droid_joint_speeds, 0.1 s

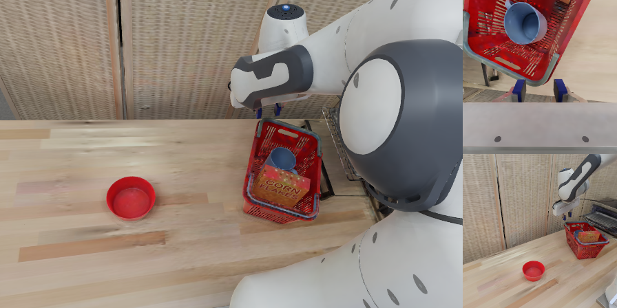R joints -9 3 1 -137 -20 139 53, 493 -96 207, 0 -23 -97, 0 97 -23, 39. Camera -16 245 806, 51 -29 -81, -17 -96 24

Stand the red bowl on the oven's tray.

[0.16, -0.16, 0.14, -0.19, -0.03, -0.04, 0.34, 0.50]
